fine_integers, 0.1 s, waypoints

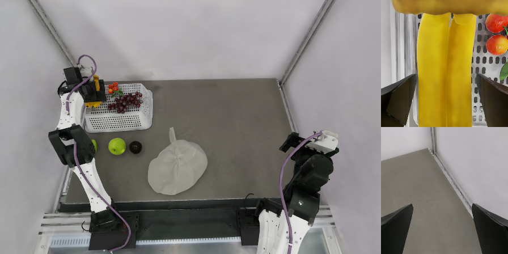R 212 -407 316, 89 -43 -13, -43 -90 -1, 86. L 562 447 131, 66 5 -75, 6 -100 -1, 86. Camera -90 -1 969, 49 -2 -87, -3 -100 1
21193,-40688,31649,21127,-4863,18532,8571,56202,44743,13125,-29091,-865,-10907,8604

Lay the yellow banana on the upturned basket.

21207,-40684,31656,21159,-4854,18523,8660,55479,44752,18509,-28318,-843,-12129,8660
